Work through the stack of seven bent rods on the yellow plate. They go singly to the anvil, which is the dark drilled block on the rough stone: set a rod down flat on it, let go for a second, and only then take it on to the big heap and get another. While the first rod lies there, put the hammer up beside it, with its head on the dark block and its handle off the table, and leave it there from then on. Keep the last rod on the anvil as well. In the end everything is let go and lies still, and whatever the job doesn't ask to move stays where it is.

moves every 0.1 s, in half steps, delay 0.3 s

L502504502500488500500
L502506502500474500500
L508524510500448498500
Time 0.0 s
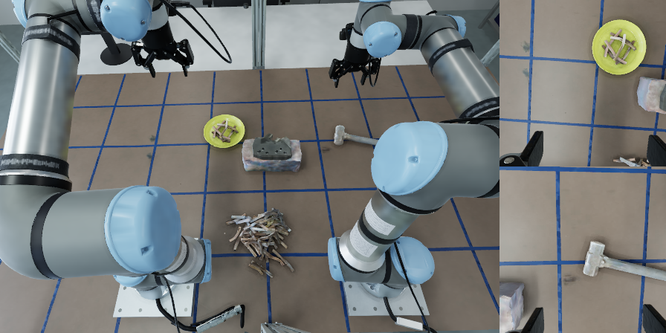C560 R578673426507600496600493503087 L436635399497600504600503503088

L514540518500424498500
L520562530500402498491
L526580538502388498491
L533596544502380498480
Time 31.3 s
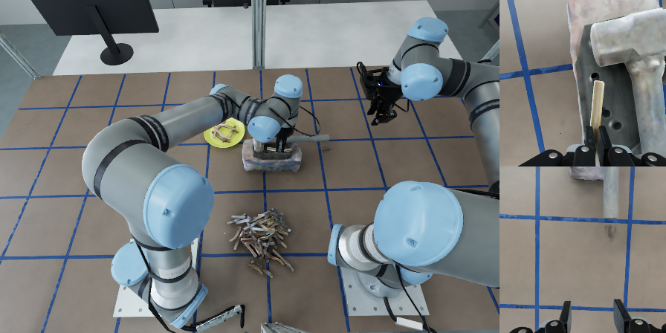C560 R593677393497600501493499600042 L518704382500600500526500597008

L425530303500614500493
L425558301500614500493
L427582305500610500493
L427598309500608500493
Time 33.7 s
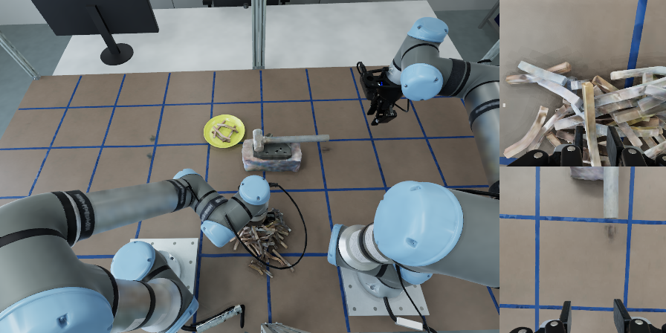C560 R593677393497600501493499600042 L494729319499600500600501508025

L479408592502474500500
L468410640502460500500
L458416677500450500500
L453432701500446500500
L447444715500442498500
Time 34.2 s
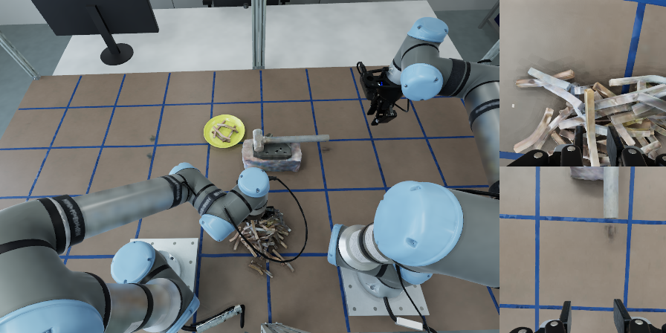C560 R593677393497600501493499600042 L492720328499600500599501517025

L445458721500442498500
L445466725500442498500
L443476727500444500506
L443482727500444500506
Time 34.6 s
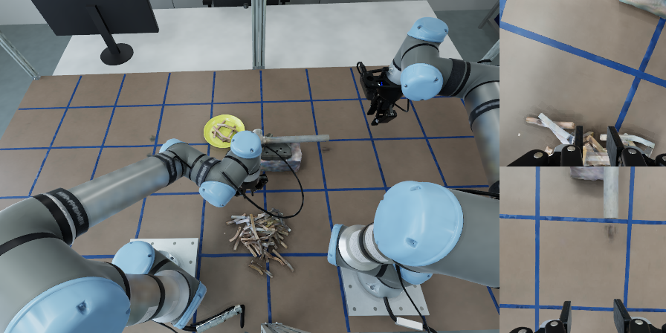C560 R593677393497600501493499600042 L487713353500600500592500539025

L443492727500444500506
L443498727500444500506
L443508727500444500500
L443516729500444500500
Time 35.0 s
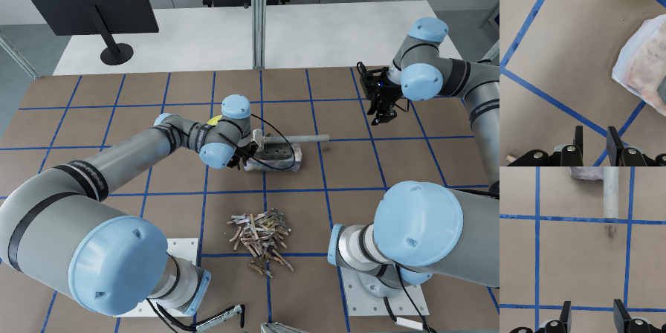C560 R593677393497600501493499600042 L480711379500600500581500559030

L443528727500444500500
L445540725500444500500
L447562711500450500500
L451584699500454500500
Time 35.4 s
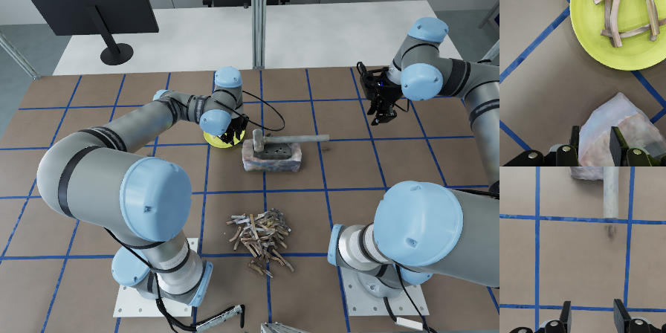C560 R593677393497600501493499600042 L475712403500600500567500574031

L460592653500466500500
L471594612502478500500
L481572568500488500500
L489548540500494500500
